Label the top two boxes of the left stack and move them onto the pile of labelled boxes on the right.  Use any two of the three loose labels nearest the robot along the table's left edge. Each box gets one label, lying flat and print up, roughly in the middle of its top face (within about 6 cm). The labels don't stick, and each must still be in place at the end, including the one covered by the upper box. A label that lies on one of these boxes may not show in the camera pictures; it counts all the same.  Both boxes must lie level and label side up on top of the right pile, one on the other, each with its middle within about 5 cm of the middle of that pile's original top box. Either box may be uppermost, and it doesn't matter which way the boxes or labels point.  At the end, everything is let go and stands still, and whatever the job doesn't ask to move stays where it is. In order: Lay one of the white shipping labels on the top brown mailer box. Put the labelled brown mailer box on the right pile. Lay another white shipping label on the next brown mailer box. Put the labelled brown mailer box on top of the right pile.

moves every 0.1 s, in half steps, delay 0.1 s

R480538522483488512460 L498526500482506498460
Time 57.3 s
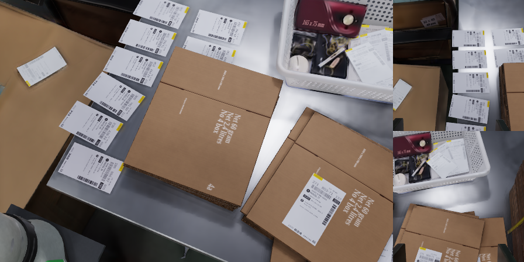C568 R592615287519587546593499463088e520570154 L437617350518588545592501462087e396572204

R462576545466476525460 L496554498466510499460
R440614565447460533460 L496584496446518495460
R430630582434452538477 L500596498433524490464
R424642585425442533494 L504600500425526483480
R418650581421436529500 L506600505422528479489
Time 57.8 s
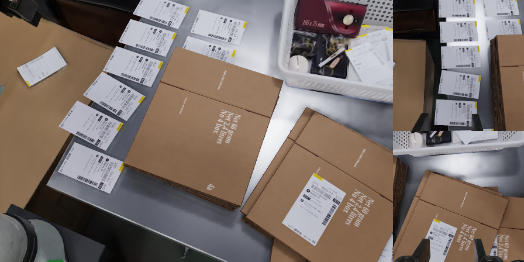C568 R581631292501597525598504480046e531558166 L435629346523595522589488457039e395564214

R414648562422432515500 L503596506422526475500
R408642542427428503500 L501592506424524471500
R405626511439426484500 L499586510431520466500
R407610488449422469500 L497582512437518462500
R407588459462420454500 L493580515444514459500
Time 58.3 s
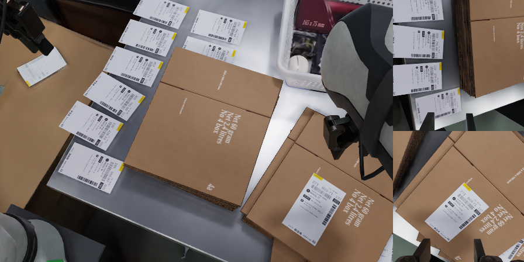C568 R563661299498597478598506521046e545543205 L435649344542587474577451459034e398547249

R407572441475422447500 L488580519448510455500
R409560423489426439500 L484582525454506454500
R412554412500426434500 L479588530458502454500
R416548410514428433500 L473598532464498453500
R418544412524428436500 L467604531468494451500
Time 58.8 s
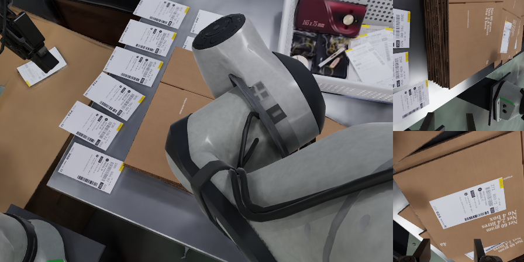C568 R543676287546585474572480566046e540543215 L434663344564558450555420477034e414548289

R419536424533430443500 L459610528474490449500
R419532436539432447500 L456612524478486450500
R418528456544438456500 L454610520484482450500
R416528470548444462500 L454604516488480451500
R410534492553450475500 L459592510494480457500
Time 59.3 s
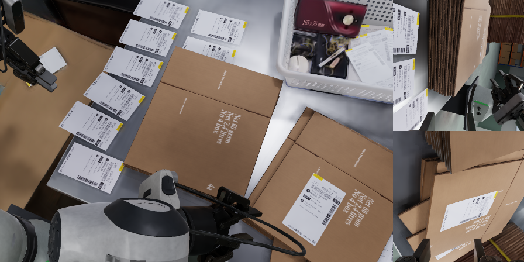C568 R526682273576562522523444579046e531544214 L427685346581529450530405494034e419571325

R407538508556454485500 L463580507497482462500
R399544527561460495500 L470568503499482468500
R396548541566464504500 L474558504503484472500
R403548545561470510500 L480542504502486476500
R416550545555476513500 L484530505504490480500
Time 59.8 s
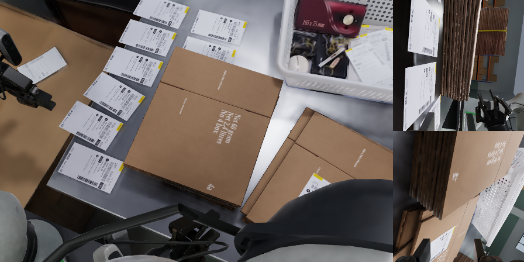C568 R509686276565538566496415553046e518552232 L419701345591511459512401500034e406592338

R427546548553480515500 L491512507503494486500
R431538552555480515500 L497500510503496490500
R440530547551482515500 L503492510505498492500
R444526539545484512500 L505490511505498494500
R455520528535488509500 L505490509503498494500
